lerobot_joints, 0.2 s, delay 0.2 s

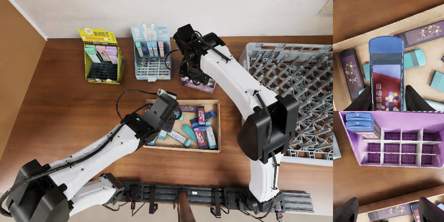R joints 31 123 115 -66 11 46, 429 -34 152, 32 -3 -95, -28 -96 -7, 60. L joints -39 79 46 -26 -14 -15, 283 77 105, 54 -11 -84, -31 -95 -7, 30. Camera 40 10 750, 37 9 -93, 5 -100 -7
{"right_j1.pos": 30.6, "right_j2.pos": 123.4, "right_j3.pos": 114.6, "right_j4.pos": -66.2, "right_j5.pos": 11.3, "right_j6.pos": 45.6, "right_grip.pos": 65, "left_j1.pos": -39.5, "left_j2.pos": 79.2, "left_j3.pos": 45.7, "left_j4.pos": -25.9, "left_j5.pos": -14.0, "left_j6.pos": -15.2, "left_grip.pos": 32}

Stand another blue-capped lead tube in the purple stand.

{"right_j1.pos": 24.7, "right_j2.pos": 116.7, "right_j3.pos": 113.8, "right_j4.pos": -75.2, "right_j5.pos": -10.0, "right_j6.pos": 46.5, "right_grip.pos": 66, "left_j1.pos": -48.1, "left_j2.pos": 76.9, "left_j3.pos": 39.9, "left_j4.pos": -11.9, "left_j5.pos": -25.8, "left_j6.pos": -8.7, "left_grip.pos": 20}
